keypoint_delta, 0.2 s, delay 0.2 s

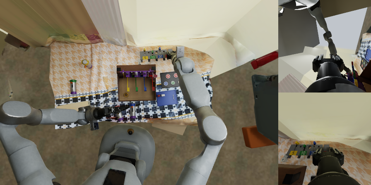R 214 1021 392, -5 81 59, 100 0 9, 30. L -68 788 7, 87 -46 17, 46 89 1, 37. Camera 1082, 0 99 11, 100 0 0

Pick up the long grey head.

R510456497503490507443497500 L500500500500500500500500500
